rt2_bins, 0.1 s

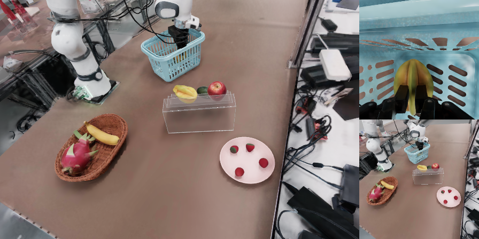R 351 393 72, -23 12 -97, 85 -46 -26, 10. Camera 881 -603 739, -36 56 -75, 91 40 -13

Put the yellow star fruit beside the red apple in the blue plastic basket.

0 128 128 128 128 128 128 117
